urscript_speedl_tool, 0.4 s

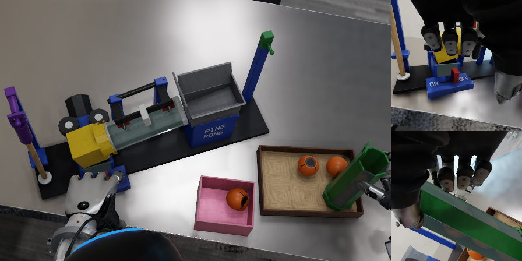R 353 721 308, -87 1 49, -49 0 -87, 46, tips 7 -73 140, 8 -138 137, 15 -88 86, 26 -93 78, 38 -100 70. L -58 786 263, 41 91 11, -9 -7 99, 63, tips -2 65 132, -2 151 131, 11 95 81, 26 99 78, 41 103 69. Camera 865, 8 89 46, 100 -9 0

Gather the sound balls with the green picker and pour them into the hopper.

speedl(in_tool([-0.136, -0.032, 0.018, 0.00, 0.01, 0.00]), a=5) # right
rq_move(255) # right
set_thumb([0.000, 0.000, 0.000]) # right
set_index([0.000, 0.000, 0.000]) # right
set_middle([0.000, 0.000, 0.000]) # right
set_ring([0.000, 0.000, 0.000]) # right
set_little([0.000, 0.000, 0.000]) # right
speedl(in_tool([0.000, 0.000, 0.000, 0.00, 0.00, 0.00]), a=5) # left
rq_move(70) # left
set_thumb([0.000, 0.000, 0.000]) # left
set_index([0.000, 0.000, 0.000]) # left
set_middle([0.000, 0.000, 0.000]) # left
set_ring([0.000, 0.000, 0.000]) # left
set_little([0.000, 0.000, 0.000]) # left
